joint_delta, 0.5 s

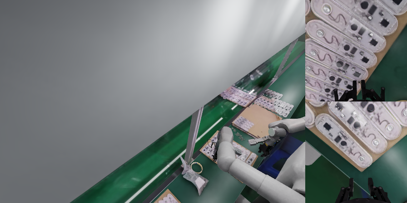R joints 39 91 -81 -130 60 57 0, 185 -336 49, 0 0 -100, 73 -69 0, 31. L joints -82 2 113 -66 -5 7 -66, 416 -39 32, 1 0 -100, -52 86 0, 9. Camera 223 781 1139, 59 -52 -62, -66 -75 0

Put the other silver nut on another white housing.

R500500500500500500500501 L449487582347645588555501
